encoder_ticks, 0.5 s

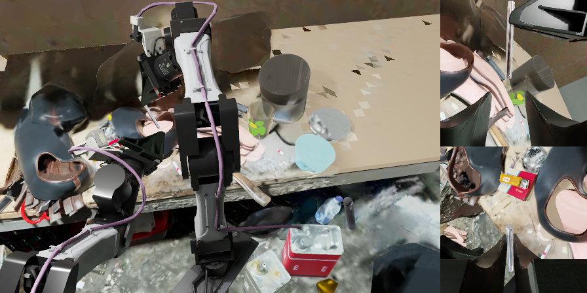R joints -45 95 92 -65 -46 -27, 316 -393 226, 70 32 -64, 3 -91 -42, 7. L joints -65 125 76 54 -4 -53, 250 -341 178, 49 -87 8, -55 -24 80, 38. Camera -182 10 854, 35 -50 -80, -81 -58 1
1534,3125,3096,1309,1528,1739,7,1308,3474,2908,2666,2002,1443,38

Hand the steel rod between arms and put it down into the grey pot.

1534,3128,3095,1306,1531,1738,0,1311,3535,3028,2607,2003,1444,38
